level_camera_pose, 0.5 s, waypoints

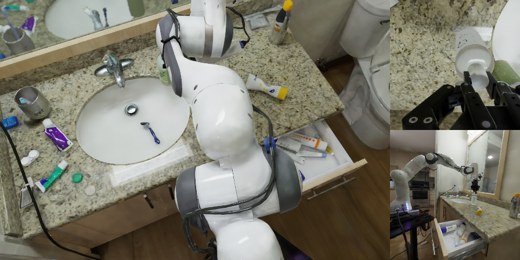R 13 828 648, -7 99 15, -90 0 -44, 26. Camera 979, 0 91 42, 100 0 0
R503707412493599515410500456026

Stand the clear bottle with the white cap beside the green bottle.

R503708411493599514410500457064
